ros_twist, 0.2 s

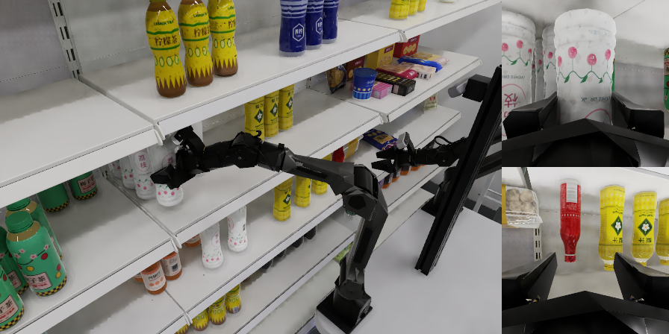R 242 -210 164, 87 31 -38, -34 94 0, 70. L 399 563 412, 76 51 -41, -55 83 1, 56. Camera -262 885 928, 60 -55 -58, -68 -74 0

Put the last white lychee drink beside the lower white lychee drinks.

right_twist: {linear: {x: 0.000, y: 0.000, z: 0.000}, angular: {x: 0.00, y: 0.00, z: 0.00}}
right_gripper: {position: 0.070}
left_twist: {linear: {x: -0.195, y: -0.155, z: 0.008}, angular: {x: -0.04, y: -0.02, z: -0.07}}
left_gripper: {position: 0.038}
